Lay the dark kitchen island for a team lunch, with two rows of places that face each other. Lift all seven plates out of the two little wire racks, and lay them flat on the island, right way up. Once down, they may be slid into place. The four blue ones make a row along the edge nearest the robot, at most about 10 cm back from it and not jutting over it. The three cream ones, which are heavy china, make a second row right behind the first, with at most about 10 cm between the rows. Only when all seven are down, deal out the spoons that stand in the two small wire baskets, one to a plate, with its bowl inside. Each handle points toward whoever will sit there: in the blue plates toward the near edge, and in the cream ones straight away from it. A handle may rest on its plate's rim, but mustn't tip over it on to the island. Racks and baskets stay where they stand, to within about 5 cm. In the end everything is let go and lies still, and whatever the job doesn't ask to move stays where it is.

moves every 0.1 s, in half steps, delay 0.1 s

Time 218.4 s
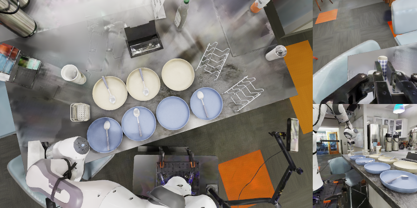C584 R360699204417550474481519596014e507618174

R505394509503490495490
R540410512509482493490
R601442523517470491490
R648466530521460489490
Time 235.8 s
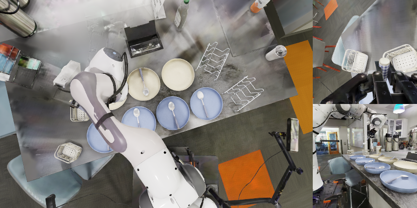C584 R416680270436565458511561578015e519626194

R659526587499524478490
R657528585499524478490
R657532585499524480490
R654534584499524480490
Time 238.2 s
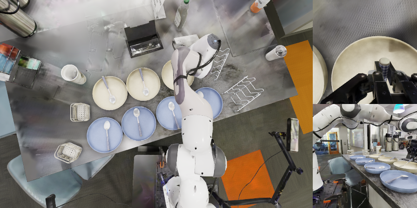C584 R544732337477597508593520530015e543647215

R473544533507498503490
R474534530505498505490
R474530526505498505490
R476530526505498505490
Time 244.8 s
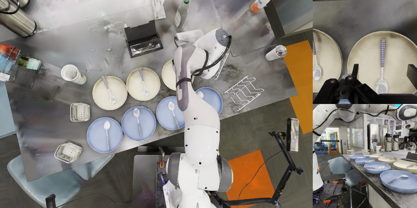C584 R543710333476597510593520532080e541635208

hold
hold
hold
hold
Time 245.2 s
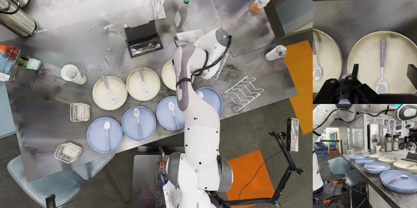C584 R543710333476597510593520532080e541635208

done
